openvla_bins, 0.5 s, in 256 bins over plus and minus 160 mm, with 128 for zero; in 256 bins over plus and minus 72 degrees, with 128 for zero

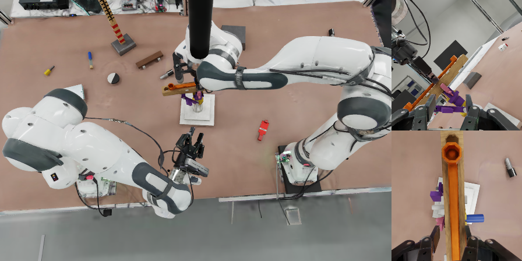R 11 -205 954, 1 27 96, -17 -95 27, 40. L 5 8 923, 35 -89 30, 66 46 59, 48. Camera 1164, 0 -29 -96

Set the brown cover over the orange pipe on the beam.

128 128 128 128 128 128 123 128 128 128 128 128 128 144
